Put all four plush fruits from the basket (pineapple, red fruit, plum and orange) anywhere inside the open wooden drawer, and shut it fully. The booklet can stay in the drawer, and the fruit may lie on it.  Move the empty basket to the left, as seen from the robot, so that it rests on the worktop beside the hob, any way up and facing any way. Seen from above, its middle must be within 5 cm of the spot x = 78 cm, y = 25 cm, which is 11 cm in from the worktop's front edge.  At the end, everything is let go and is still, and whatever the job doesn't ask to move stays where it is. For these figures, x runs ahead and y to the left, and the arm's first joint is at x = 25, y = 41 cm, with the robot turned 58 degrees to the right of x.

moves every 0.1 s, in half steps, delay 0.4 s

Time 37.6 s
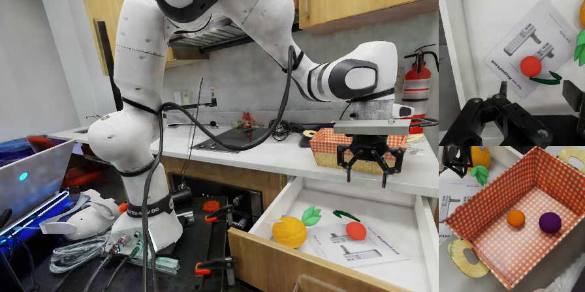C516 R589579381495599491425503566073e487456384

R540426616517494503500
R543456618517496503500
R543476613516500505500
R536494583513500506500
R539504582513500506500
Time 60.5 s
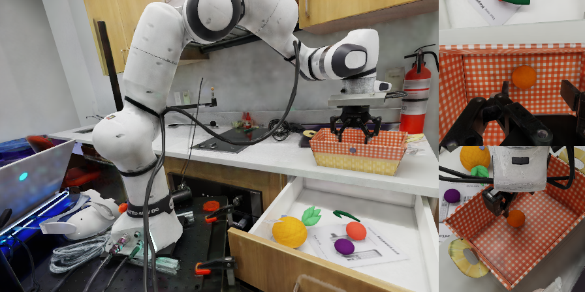C516 R604568423498600499423499564069e496463393

R515534498501502494500
R515532498501502494500
R515532498501502494500
R515534498501502494500
R515532498
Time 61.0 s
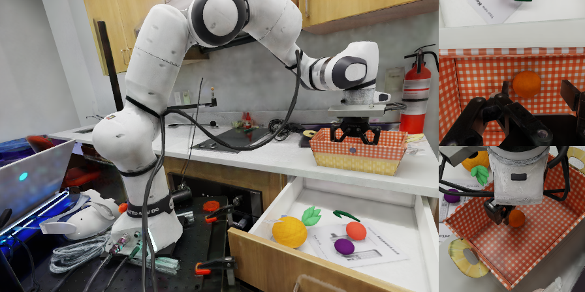C516 R604574423497600500423498564069e498465393

R515530498
R515524498
R517518499
R517514499500502496460
R517514499500502496460
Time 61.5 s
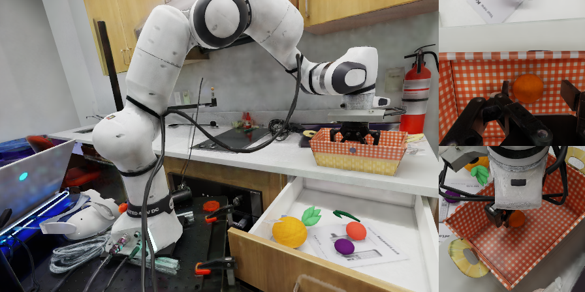C516 R604578423498600500423498564069e499466393

R514514497500502496460
R510510499499502497460
R506506501499502497460
R503500502500500500463
R501498503500500500469
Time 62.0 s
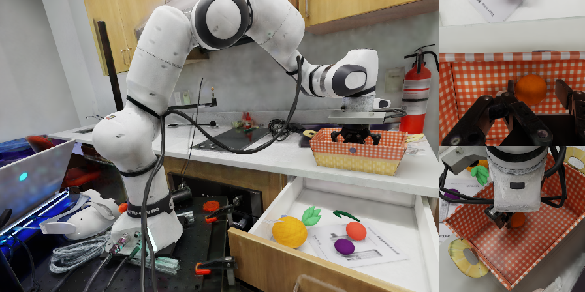C516 R605580423499600500423499564052e500467393

R500498500500500500469
R500498500500500500469
hold
hold
hold
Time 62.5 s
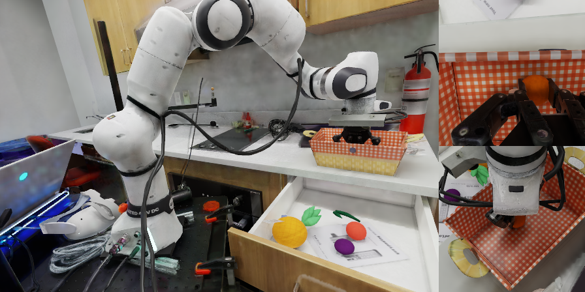C516 R606581423500600500424500565031e500467393

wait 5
R500470500
R500442500
R497398501
R490362501
R480340495
R470332491503500507490
R447356463503498507490
R430380438505496508490
R418426420505496508490
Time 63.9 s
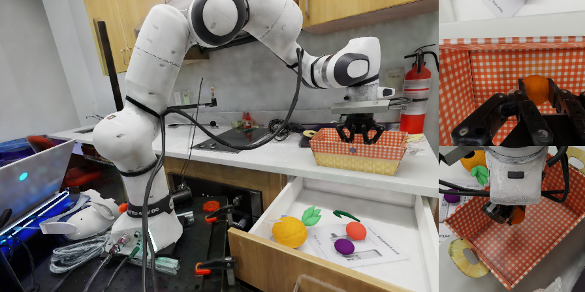C516 R609569422503600499424503565031e497464393

R410464413505494508490
R407490415505494508490
R420502442505494508490
R424504444504494505490
R427502444505494503490
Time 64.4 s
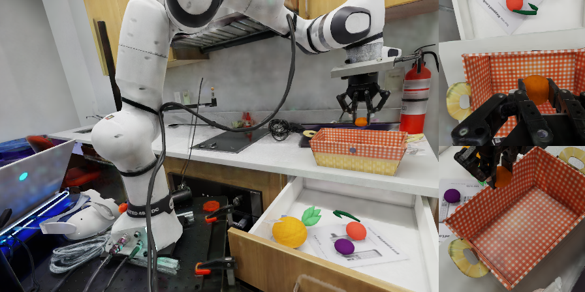C516 R605544413503600498426504567031e487455391

R424502433506494501490
R436500447505494499490
R436500444505494499490
R432500442505494499490
R427502435505494499490
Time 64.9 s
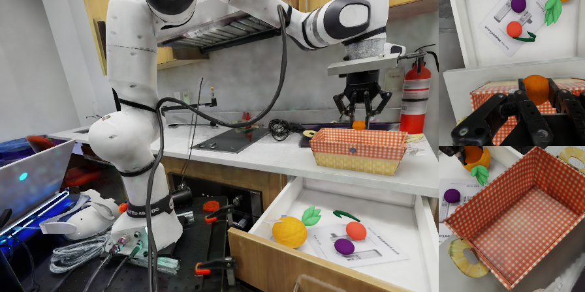C516 R595544401500600497426501567031e479450389

R440502449505494499490
R437502445507494497490
R436502444507494497490
R431502437505494499490
R441500450505494499490
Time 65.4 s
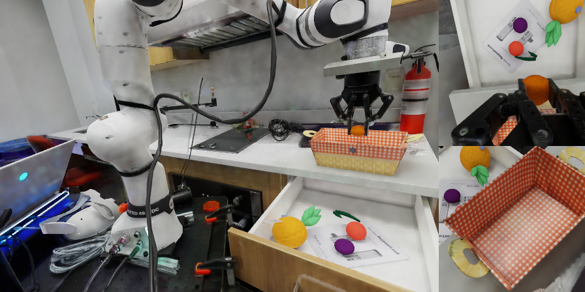C516 R585544387499600498426501567031e470446387

R442502448504494498490
R441506447505494496490
R434510439505494496490
R445508452507494497490
R445520452507494497490
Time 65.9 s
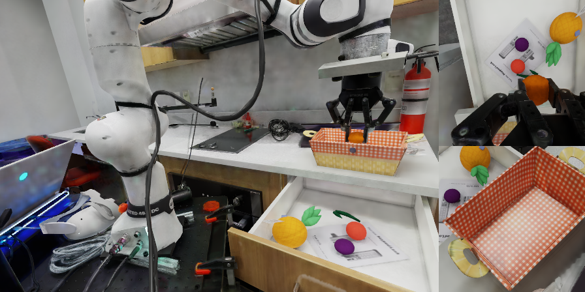C516 R576544375498600498426500567031e463444387

R445532455505494496490
R444546450505494496490
R454538465504496498490
R460552473504496498490
R468564480504494498490
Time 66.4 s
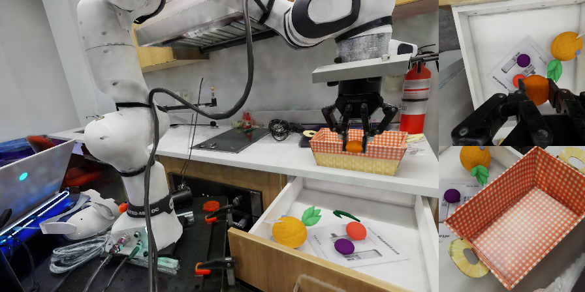C516 R568546363499600498425500567031e457443386

R469580481504494498490
R476566485504494498490
R485576491504494498490
R491582495504494498490
R494596499504494498490
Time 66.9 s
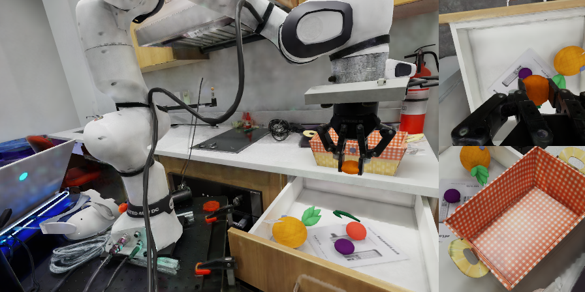C516 R562553356499600498426500567031e456442386

R496578500503494499490
R496584500503494499490
R497586498503494499490
R497596498503494499490
R495578497
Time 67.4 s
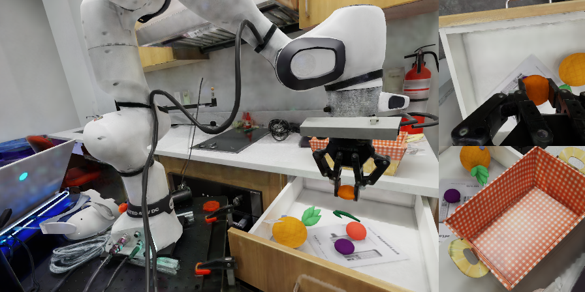C516 R560569354500600499426501567031e461444383

R496582495
R497584493
R497594493500494500490
R496578495500494500490
R496582495
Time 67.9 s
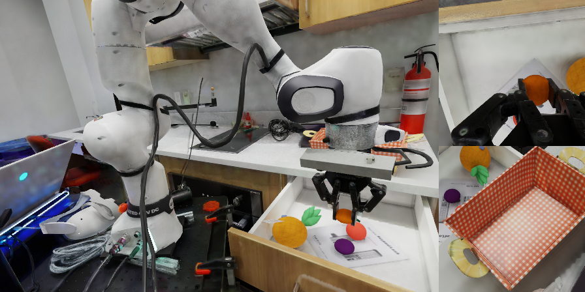C516 R559583355500600500426500567031e469447380

R498586496
R498590496
R498578496
R499572497
R502562497
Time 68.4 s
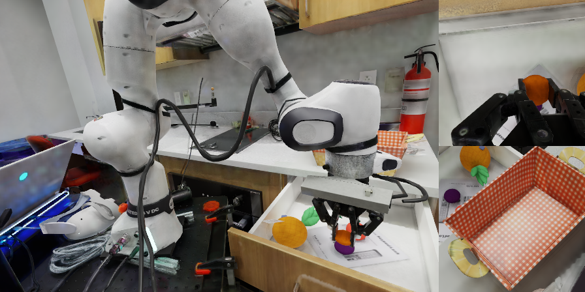C516 R559598354500600500425500566031e478452376

R505554496
R507548497
R507540497
R505534499
R505524499
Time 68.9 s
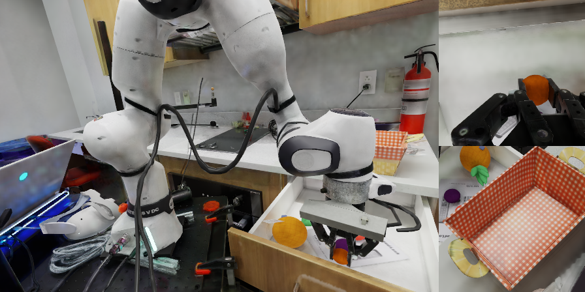C516 R558610354500600500425500566031e486457373

R505522499
R505522499
R503524499
R503522499
R503520499
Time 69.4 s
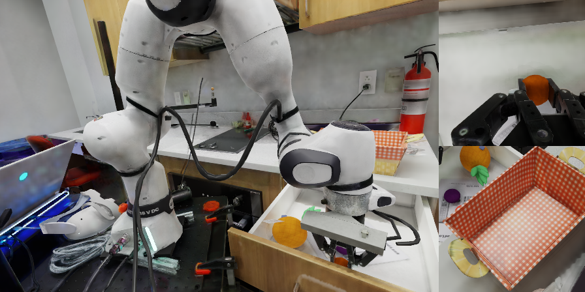C516 R558616354500600500424500565031e490461372

R504516500
R504512500500500500525
R504508500500500500525
R503506499500500500525
R502506501500498500518
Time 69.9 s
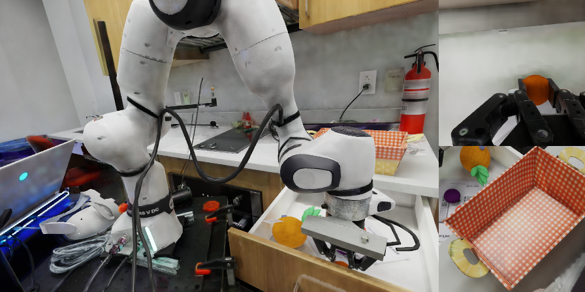C516 R558619354500600500424500565031e492462371

R502506501500498500509
R502506501
R502506501
hold
hold
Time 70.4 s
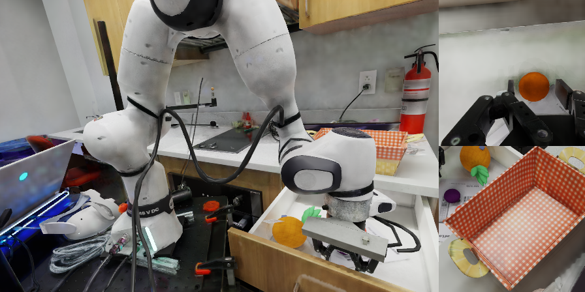C516 R559619354500600500424500565056e493463371

hold
hold
hold
hold
hold
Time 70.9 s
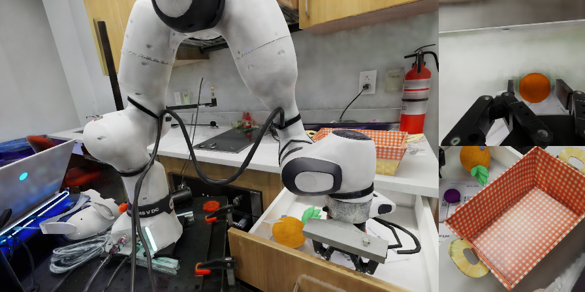C516 R559621354500600500424500565057e493464371

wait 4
R499470502
R498442499
R497396501
R490358501
R480332502506502501500
R472320504513506498500
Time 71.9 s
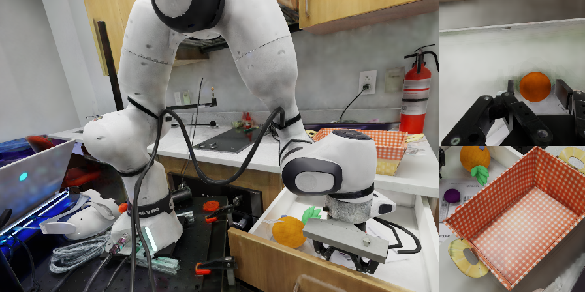C516 R560620354500600500424500565057e492463371

R450326490519508495460
R430340476526508492460
R413382461526506492460
R408418455526504492460
R409446457524502491465
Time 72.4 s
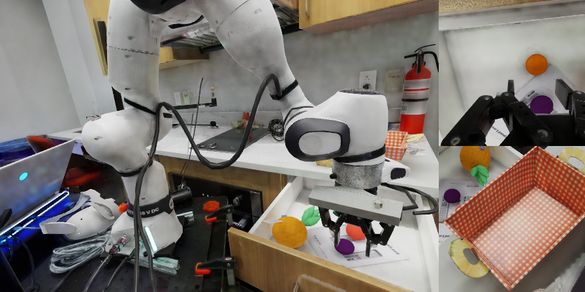C516 R563597352503600502426501567056e479453374

R432470477520500494475
R435482477520500494484
R436486475521500492494
R430488465522500490500
R441488474520500491500
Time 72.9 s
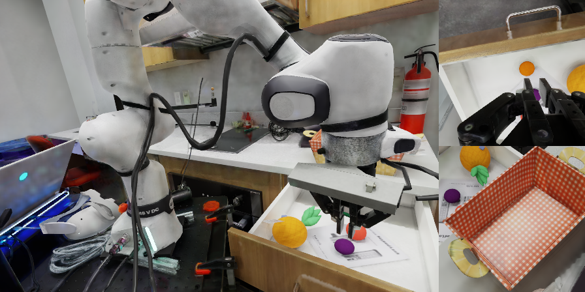C516 R551579341509599513431497572011e462445378

R444496473521500489500
R446508474522502487500
R442518469523502486500
R457514478519500488500
R471538490521500489500
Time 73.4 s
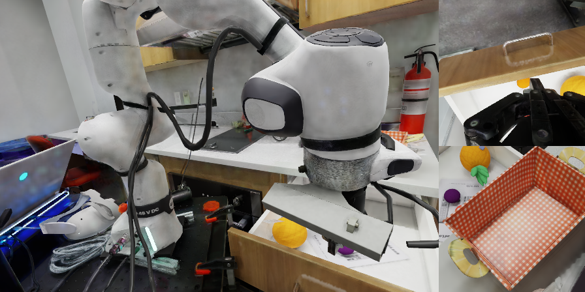C516 R540579331512597521433492574000e459444376

R487558502522500487500
R496580507524502487500
R500566504519500488500
R507572500516500489500
R516576500512500488500
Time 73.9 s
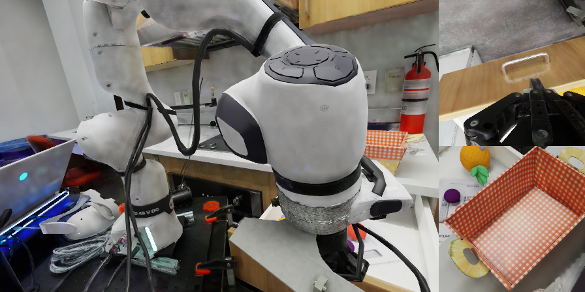C516 R531582323517595527435490576000e458445373

R521580501510502487500
R521570501509500489500
R521566501505500491500
R523556497502498492500
R523548497501498491500
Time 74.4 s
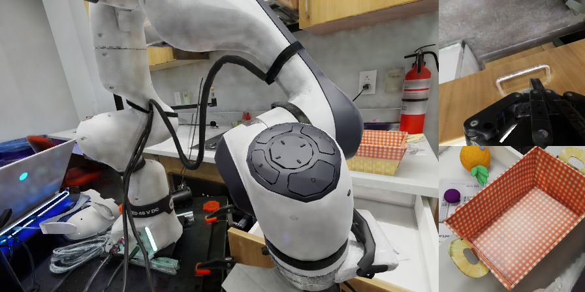C516 R528596325521590537437483576000e466450363

R522542499501498491500
R520534498501498491500
R519528500501498491500
R517524499500500493500
R517522499498500492500
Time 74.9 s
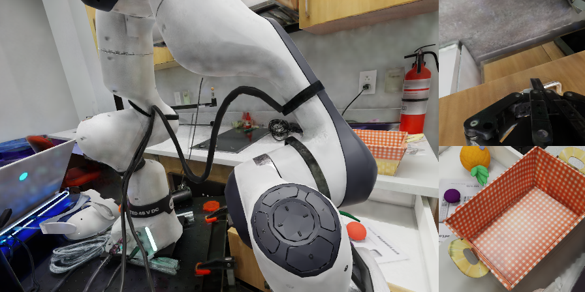C516 R528607325522589540437481576000e472455357

R517520499498500492500
R516520500501498491500
R516514500501498491500
R515510498500498493500
R515504498500498493500
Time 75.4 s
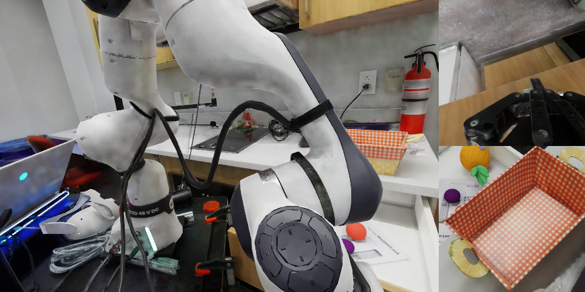C516 R529613325522589540437481576000e475458354

R515502498498498492500
R514500499498498492500
R513500501500500493500
R511500502500500493500
R507500500
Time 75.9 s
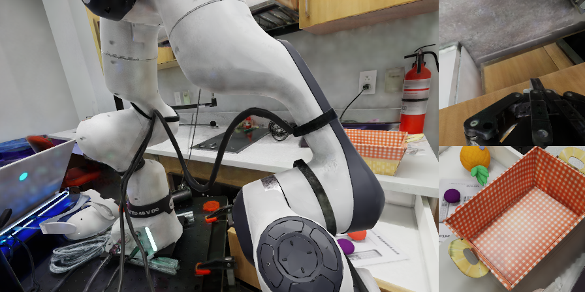C516 R529615325522589540437481576000e476460352

hold
hold
hold
R506500509
R513500517
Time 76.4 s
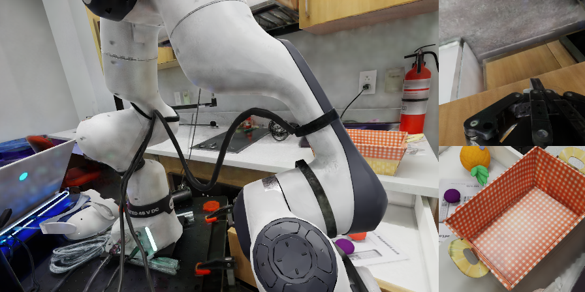C516 R531615325525588540436484575000e477460352

R518500528
R521500534
R531500549
R538500565
R550498584
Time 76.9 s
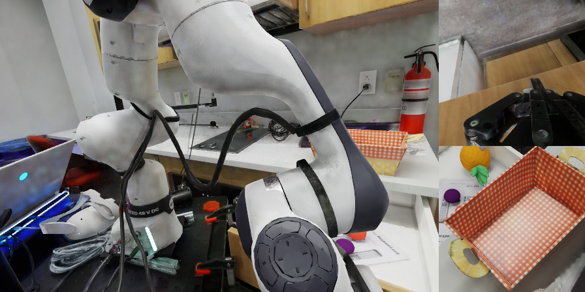C516 R532615326526588540436484575000e477460352

R561494600
R565492608
R566490611504502505500
R564490610504502505500
R560490602504502505500
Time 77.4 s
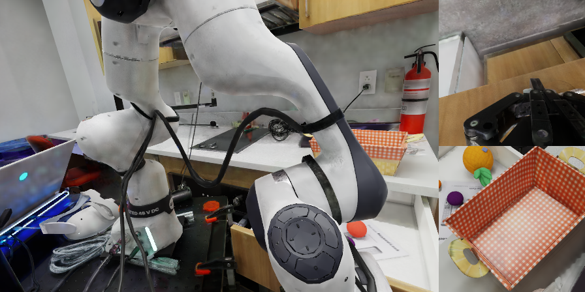C516 R538616332527588539436486575000e479461354

R558490601504502505500
R559490599504504505500
R559492595502504504500
R563492597502504504500
R566492599502504504500
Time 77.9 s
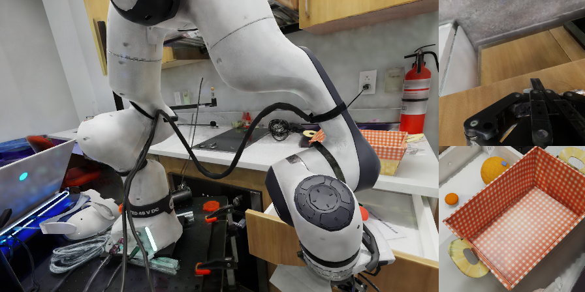C516 R550616348526588539435486575000e484461359

R566492599505504503500
R568492600505502503500
R570492601505502503500
R570492597
R571494599
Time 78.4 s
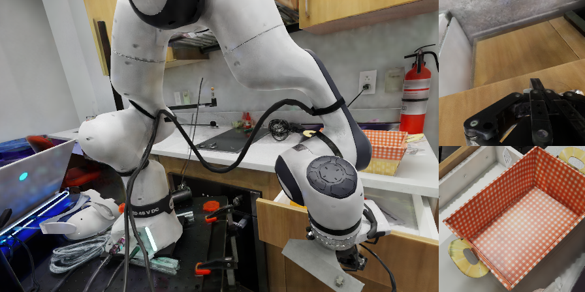C516 R559616362525589538435486575000e488462363

R571494599
R571494599
R571494599
R571494599
R567494594
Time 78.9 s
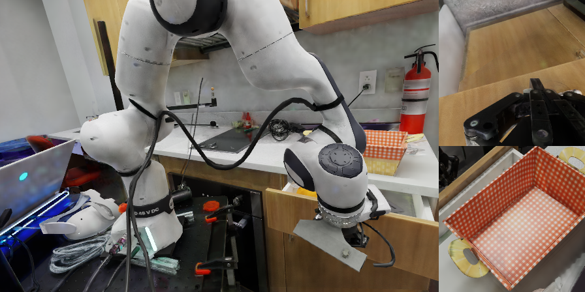C516 R570616377525589539435485574000e493464368

R553494574
R547494566
R541494556
R536494548
R534494544
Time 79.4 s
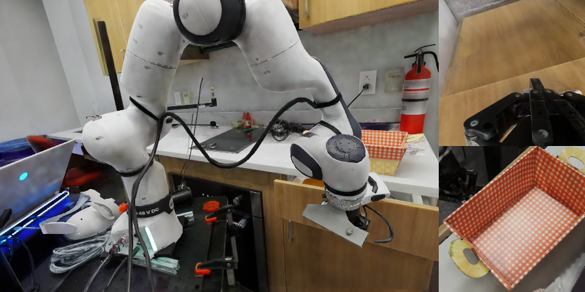C516 R581616391525588540435485575000e498467373

R530494539
R528494536
R526494534
R525494532
R523494531
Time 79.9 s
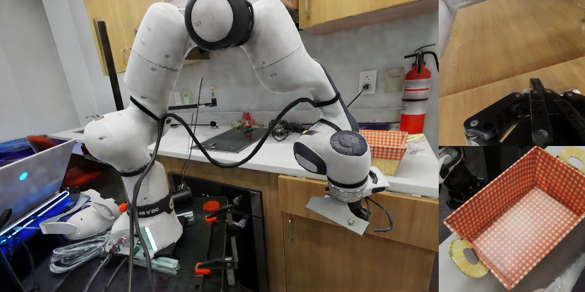C516 R586616399525588541436484575000e501470376

R523494531
R519494526
R515494521
R513494517
R512494514
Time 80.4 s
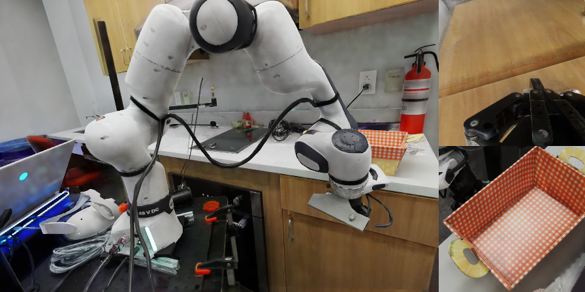C516 R588616402525588541436484575000e502471377

R511494513
R511494513
R511494513
R508494510
R506494509
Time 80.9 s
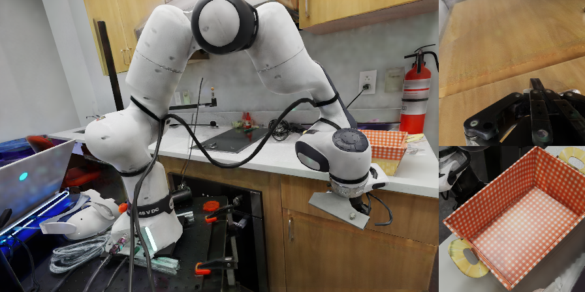C516 R589616403525588541436484575000e502471378

R506494509
R506494509
R506494509
R506494509
R506494509
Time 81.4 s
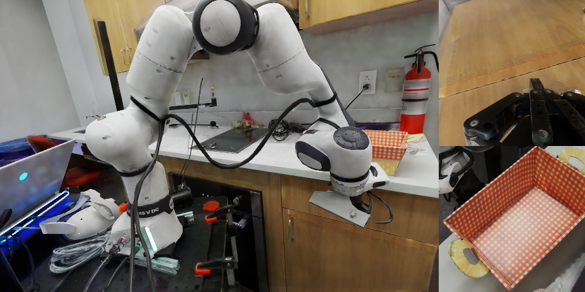C516 R590616404524588540436484575000e503471379

R506494509
R506494509
R506494509
R494474491
R481456474
R461430448502510504500
R442404427503518507500
R424388421506530513500
R408382420506540518500
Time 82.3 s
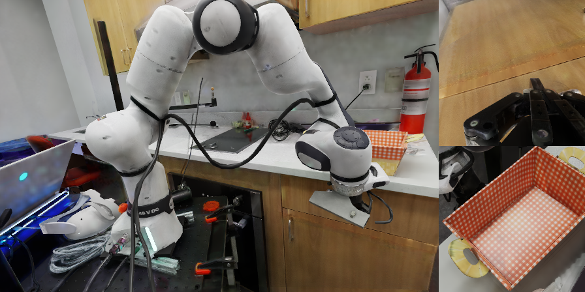C516 R590616403524589539436484575000e502470379

R406382431507546523540
R408382444506548525540
R418380462505550526540
R426378476505550526539
R434378485507550527529
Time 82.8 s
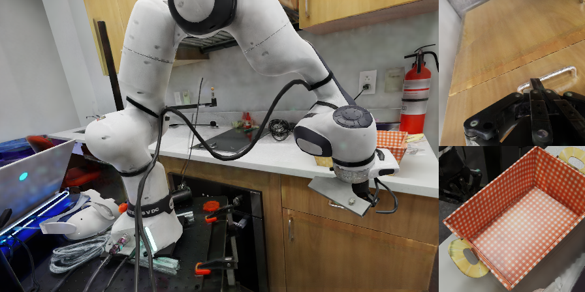C516 R589600393529589536450481585001e492461380

R438380490508552526520
R442382488508552526512
R445386487506552525500
R454390495505552526500
R463394503505552526500
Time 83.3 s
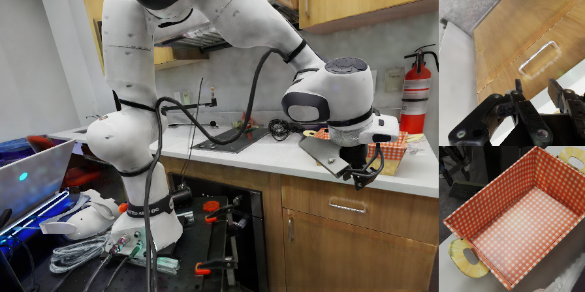C516 R584577388528591530482474595043e475449385

R485410524507554527500
R506426541507554527500
R521462555506550525500
R527492556504544524500
R526514549505536522500
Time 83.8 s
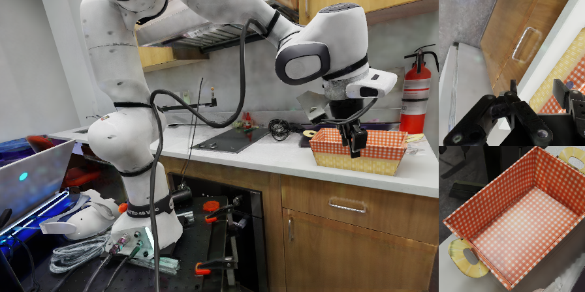C516 R583553390526594524517471594051e460443388

R516526524505524519500
R513532510503520518500
R510532503501518517500
R507530504501516517500
R503528507501514514500
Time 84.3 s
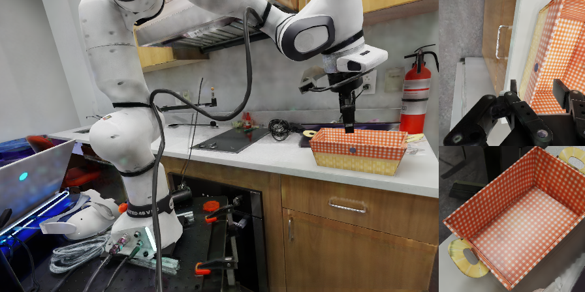C516 R589543402524595521544471585051e459443390

R500526504501510514500
R497526498502510513500
R495524497502508513500
R494526494502508513500
R493526496499508513500
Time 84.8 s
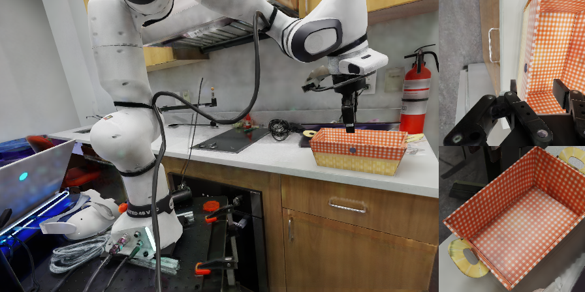C516 R594545408522596520555471578051e466445390

R491524492499506513500
R488522488500504512500
R484522483499502509500
R482520480499500509500
R482520480499500509500
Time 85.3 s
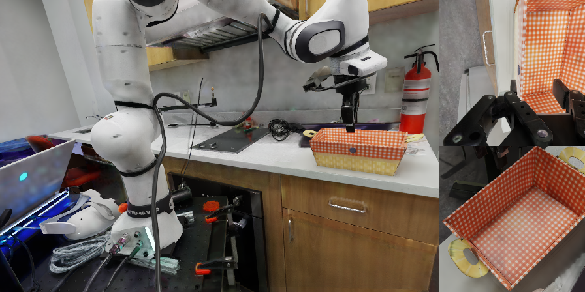C516 R596545411521596520560472575051e469446390

R482520480499500509500
R485518479499500509500
R490514482
R493508489
R498502496
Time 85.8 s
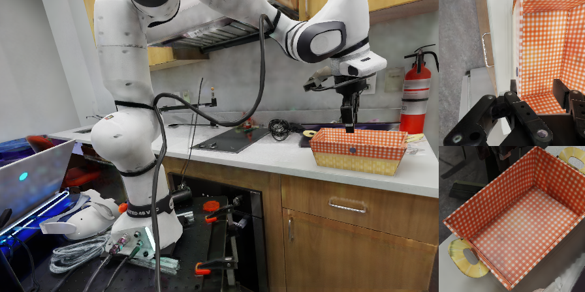C516 R596546412519596519562473574051e470446390

hold
R500496504
R500496504
hold
hold
